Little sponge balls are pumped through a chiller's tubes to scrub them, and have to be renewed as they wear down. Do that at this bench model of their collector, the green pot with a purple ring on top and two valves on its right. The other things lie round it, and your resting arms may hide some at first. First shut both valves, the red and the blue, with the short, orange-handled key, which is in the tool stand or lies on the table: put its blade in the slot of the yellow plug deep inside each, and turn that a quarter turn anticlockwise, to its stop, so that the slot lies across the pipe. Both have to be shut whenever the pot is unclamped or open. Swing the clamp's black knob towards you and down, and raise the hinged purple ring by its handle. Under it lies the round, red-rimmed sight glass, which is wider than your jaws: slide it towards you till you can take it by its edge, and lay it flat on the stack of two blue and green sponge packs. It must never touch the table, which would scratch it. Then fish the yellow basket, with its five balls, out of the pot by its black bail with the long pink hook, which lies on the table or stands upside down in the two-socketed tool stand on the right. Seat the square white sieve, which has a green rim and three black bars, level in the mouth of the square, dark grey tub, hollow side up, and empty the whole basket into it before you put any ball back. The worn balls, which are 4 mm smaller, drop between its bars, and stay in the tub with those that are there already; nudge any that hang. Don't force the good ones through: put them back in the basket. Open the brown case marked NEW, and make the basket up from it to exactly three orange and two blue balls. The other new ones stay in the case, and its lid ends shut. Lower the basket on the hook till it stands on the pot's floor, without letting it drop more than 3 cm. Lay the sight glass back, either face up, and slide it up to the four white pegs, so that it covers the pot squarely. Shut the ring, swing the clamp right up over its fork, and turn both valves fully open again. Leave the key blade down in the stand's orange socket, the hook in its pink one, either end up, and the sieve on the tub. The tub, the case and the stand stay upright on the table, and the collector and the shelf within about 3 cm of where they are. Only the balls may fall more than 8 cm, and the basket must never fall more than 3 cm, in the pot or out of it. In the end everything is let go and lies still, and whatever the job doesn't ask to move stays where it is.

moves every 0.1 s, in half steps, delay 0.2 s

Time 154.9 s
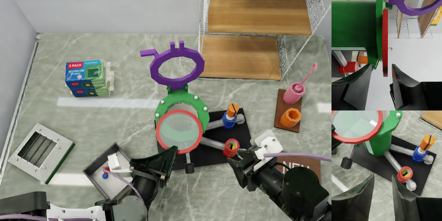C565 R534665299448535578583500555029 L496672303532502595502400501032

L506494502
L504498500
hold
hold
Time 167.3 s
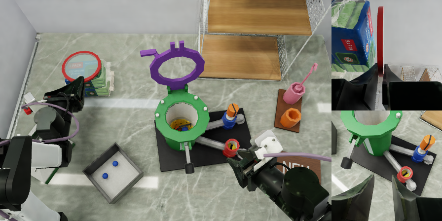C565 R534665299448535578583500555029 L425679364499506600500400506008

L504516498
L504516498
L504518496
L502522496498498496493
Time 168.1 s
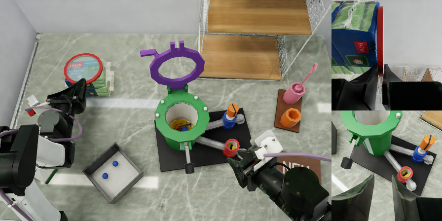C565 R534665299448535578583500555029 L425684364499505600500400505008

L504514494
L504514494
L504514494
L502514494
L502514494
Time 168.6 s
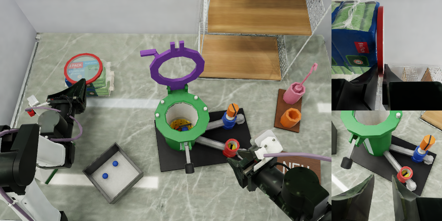C565 R534665299448535578583500555029 L425684364499504600500400504008

L504512494
L504512494
L504510494
L502510496
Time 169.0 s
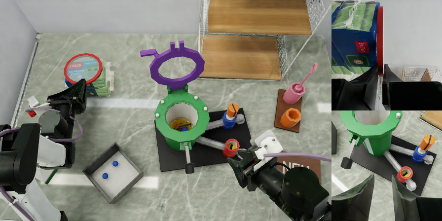C565 R534665299448535578583500555029 L425684364498504600498400504008

L502510498
L502508498
L502508500
L502506500
L500506500
L500506500
L500506500
L500506500
L500506500
L500506500
L500504500
L500504500
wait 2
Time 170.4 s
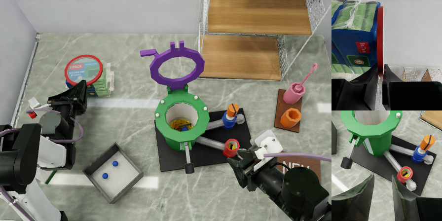C565 R534665299448535578583500555029 L425685364498505600498400505008

hold
hold
L500502500500500500533
L500500500500500500533
L500500500500500500529
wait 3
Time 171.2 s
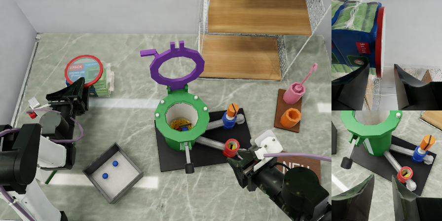C565 R534665299448535578583500555029 L425685364498505600498400505039

L500504500498500500500
L500508500496500500500
L501510484492500501500
L500512470490500501500
L502510462490500499500
L500500470494500500500
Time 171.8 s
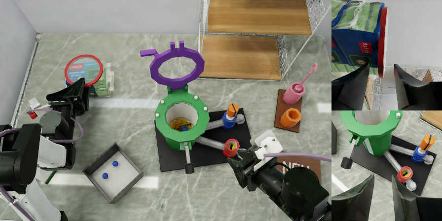C565 R534665299448535578583500555029 L425686363498508600498400508039

L501492478
L501490480
L501492478
L501490478
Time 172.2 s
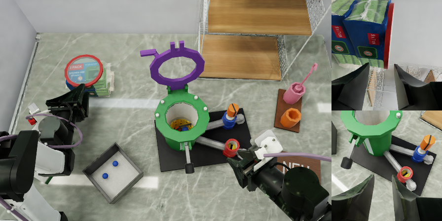C565 R534665299448535578583500555029 L425687359498511599498401511039

L501490478
L501490478
L501492482498500500500
L499492488
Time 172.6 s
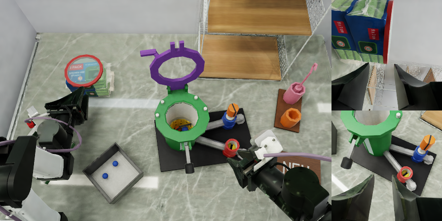C565 R534665299448535578583500555029 L425687355498512599498401512039

L500494494
L500500496
L500502496
L500500496
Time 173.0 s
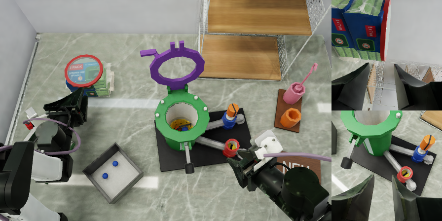C565 R534665299448535578583500555029 L425685354498512599498401512039

hold
L500498498
hold
hold
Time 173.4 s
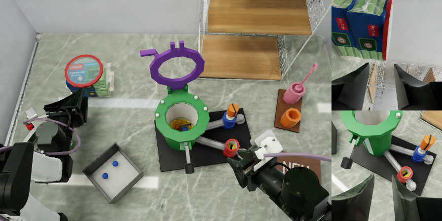C565 R534665299448535578583500555029 L425686354498513599498401513039

hold
R523504519504506502506
R547506539506510504506
R555508545508512503505
R559512548510512503500
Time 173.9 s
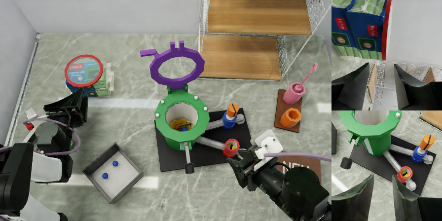C565 R537665300451534580585500552035 L425686354498513599498401513039

R549512545512506501500
R555514549514508501500
R547512543512506499500
R545510543512506499500
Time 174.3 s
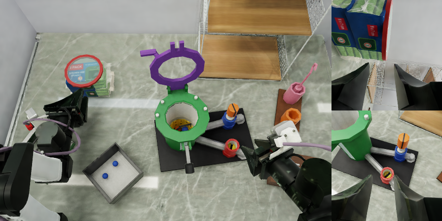C565 R549667308461530587591500541035 L425686354498513599498401513039

R547508545514506499500
R562510552514512499500
R551510543512510499500
R549508543514508497500
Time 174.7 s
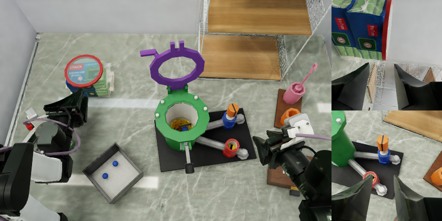C565 R556669314467528590594500534035 L425686354498513599498401513039

R553504545516508497500
R568508552516514497500
R555502543514512497500
R553502543516510497500
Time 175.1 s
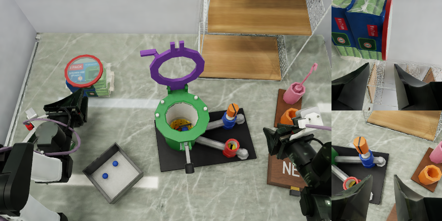C565 R568673322477526594597500524035 L425686354498513599498401513039

R557502542516512497500
R572504551518516499500
R557506540514512499500
R557502540514512499500
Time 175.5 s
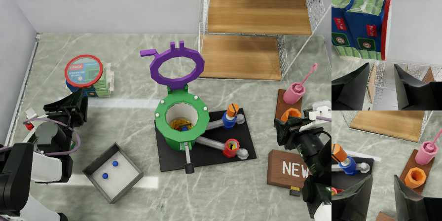C565 R577676329485524596599499516035 L425685354498512599498401512039

R559496542516514499500
R571502549516518501500
R559498542512516501500
R561486548516516501500
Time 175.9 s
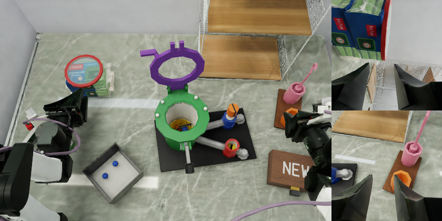C565 R585680334491522597600499509035 L425685354498512599498401512039

R562472554518516499500
R566476560518518499500
R559486550514518501500
R543482545512512499500
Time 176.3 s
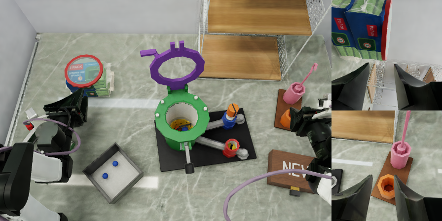C565 R592684340497521598600500503035 L425686354498512599498401512039

R531478542512510499500
R523474541512506499500
R518480535510506499500
R512484529506504500500
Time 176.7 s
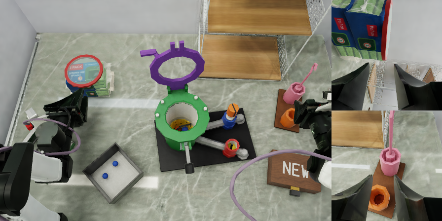C565 R597686346501519598600500499035 L425686354498512599498401512039

R510484527506504500500
R510484527506504500500
R506488530
R504492524
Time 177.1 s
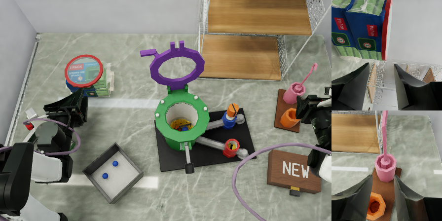C565 R599685349503518598600500497035 L425686354498512599498401512039

R503488518
R503484512
R503482512
R503484512
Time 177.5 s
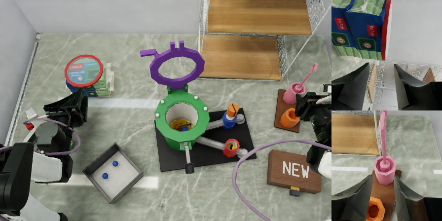C565 R599686351504518598600500496035 L425686354498512599498401512039

R503484512
R503486510
R502492506
hold
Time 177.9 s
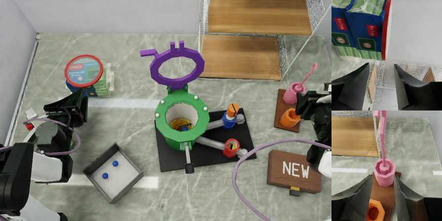C565 R599685352504516599600500496035 L425686354498512599498401512039

hold
hold
hold
hold
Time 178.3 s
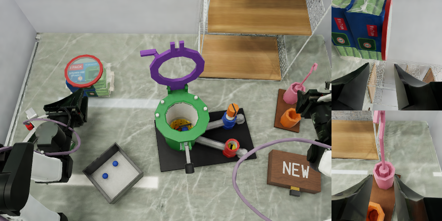C565 R600684352504515599600500496035 L425686354498512599498401512039

hold
R501498514
R502498528502502498500
R501500540
R498506538
R500504526502500500500
R501500520
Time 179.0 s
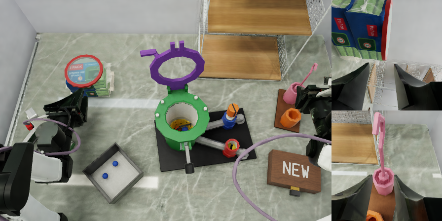C565 R600684357505515599600499496035 L425686354498512599498401512039

R501498518
R501498520
R499498520
R499500520
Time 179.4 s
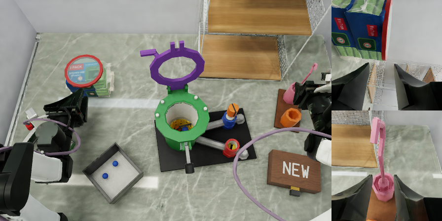C565 R600685361505514599600499496035 L425686354498512599498401512039

R499500518
R499500516
R499500510
R498502504
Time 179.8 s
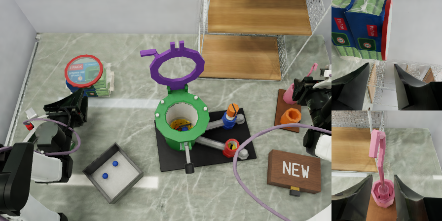C565 R600684364504514599600499496035 L425686354498512599498401512039

hold
hold
hold
R500502498498500500464
R500502498498500500464
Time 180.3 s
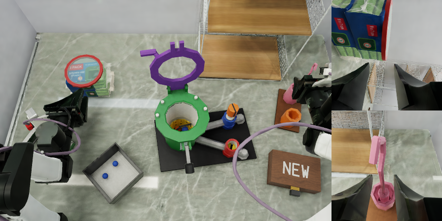C565 R600684364505513599600499495035 L425686354498512599498401512039

R500502498498500500476
R500506498
R500506498
hold
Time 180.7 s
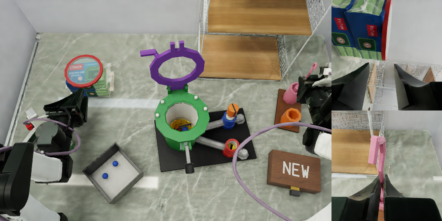C565 R600684365505513599600499495005 L425686354498512599498401512039

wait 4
R500488498 L519502485497514508500
R500474498 L536506470491526519500
R500450498 L549498457490536529500
R498426496 L553482450494540534500
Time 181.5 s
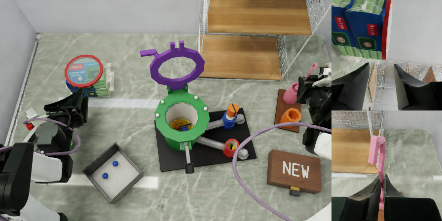C565 R600684365505514599600500495005 L426686353500513599500401513039

R498398496 L553476450496542536500
R500378498508498497496 L553488446492544539500
R483380487509496489496 L552504444487544539500
R470394474507494484496 L552508444485542541500
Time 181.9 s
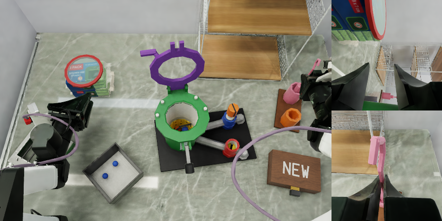C565 R600677364505517598600500495005 L433681347515513598516402511039

R468430472503494484496 L539514457486532531500
R455458463504492474496 L538510463488530529500
R449484453506490466496 L540502467490530529500
R449500449506490464496 L538490471492530527500
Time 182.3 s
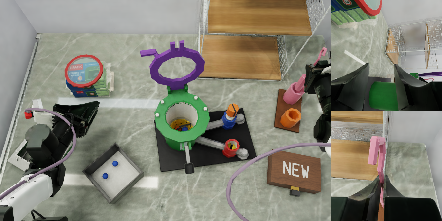C565 R595662362502513599600494498005 L439681339530522593536407510040

R442502442507490459496 L540474469498532528500
R442488444513490455496 L540474467498532528500
R451484449515492459496 L536484468494528526500
R447480449517490457496 L538486463494530526500
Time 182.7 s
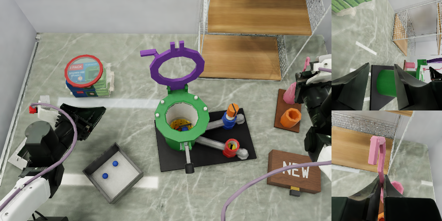C565 R586665355498515599598481505005 L444680335538527589547412507040

R449478449519490455496 L538484461494532528500
R455484451517492459496 L534484466494528526500
R448484447517492457496 L536480462496530528500
R448484447517492457496 L535480460496530530500
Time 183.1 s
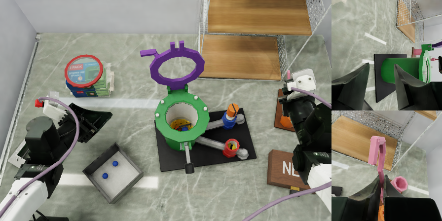C565 R575666347493513599592463512005 L449678331545534582559419501040

R455488451515494459496 L532482462496528526500
R451490449515492459496 L531480460496530528500
R454494447515496457496 L529480460496530530500
R461502450511496461496 L528480462496528526500
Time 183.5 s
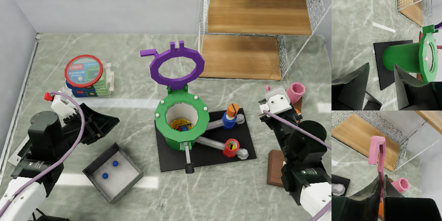C565 R564665339486510599583446517005 L454676326552542575568427493040

R454502447511496459496 L527476460496528528500
R458504447511496457496 L525478458496526530500
R465510450509498459496 L523480460496524528500
R459514449507498457496 L523480460496526530500
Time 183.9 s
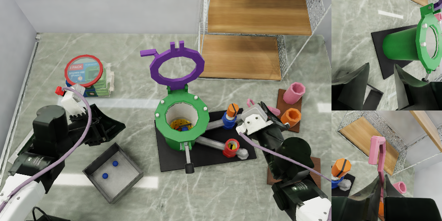C565 R553664331481507598569430518005 L460674321557550565576437482040

R461514448507500457496 L519486461494524532500
R467514452508500461496 L516488465494522530500
R465514448507498459496 L518488463494524532500
R467514450509500457496 L517488461494524532500
